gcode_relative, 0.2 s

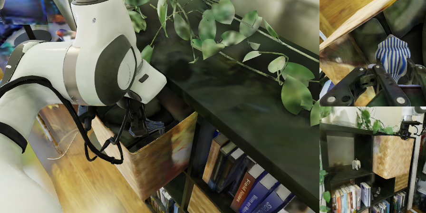R 509 8 407, 14 -9 -99, 57 82 1, 37. Camera 300 -300 906, 43 50 -75, 75 -66 0

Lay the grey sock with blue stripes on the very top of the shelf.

G91 G1 X-0.1 Y-0.1 Z0.4 A0.0 B0.0 C0.0 S0.2
